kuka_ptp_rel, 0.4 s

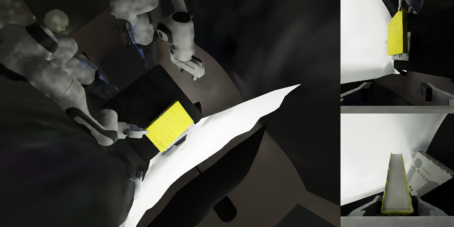R joints 8 13 -1 -132 115 132 -1, 579 -101 223, 57 74 -37, -35 -19 -92, 41. L joints -17 -26 20 -156 -8 163 137, 472 256 343, 53 -17 -83, -84 -19 -50, 77. Camera 637 26 1209, -6 5 -100, 58 82 0

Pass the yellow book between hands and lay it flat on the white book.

R: PTP_REL {A1 -1.76, A2 7.59, A3 -0.68, A4 0.30, A5 8.24, A6 -10.30, A7 -18.20}
R: GRIP(0.0)
L: PTP_REL {A1 -0.18, A2 0.04, A3 0.09, A4 0.01, A5 0.16, A6 0.06, A7 -0.22}
L: GRIP(77.8)
